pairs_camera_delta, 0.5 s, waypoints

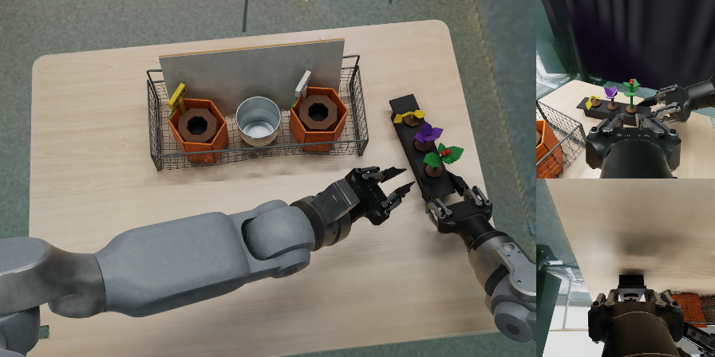R 289 1 1111, -26 -59 77, -95 28 -10, 46. L 227 -2 1055, 73 -29 62, 53 82 -24, 23. Camera 1077, 0 -33 -94

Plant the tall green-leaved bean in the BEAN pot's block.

R: position x=+0 y=+0 z=+0 grip=-26 | L: position x=+8 y=+4 z=+5 rotation rx=-1.5 ry=+1.7 rz=-3.9 grip=-1
